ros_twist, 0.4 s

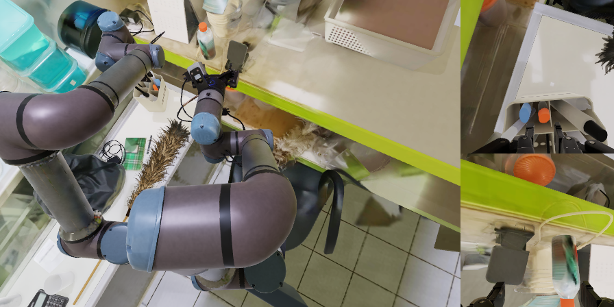R 605 23 411, 93 9 -35, -10 99 0, 87. L 678 386 191, 1 0 -100, -100 4 -1, 26. Camera 106 -146 1077, 28 11 -95, 15 -99 -7

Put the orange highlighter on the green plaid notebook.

right_twist: {linear: {x: -0.128, y: -0.177, z: 0.038}, angular: {x: 0.00, y: 0.00, z: 0.00}}
right_gripper: {position: 0.088}
left_twist: {linear: {x: 0.000, y: 0.000, z: 0.002}, angular: {x: 0.00, y: 0.00, z: 0.00}}
left_gripper: {position: 0.025}
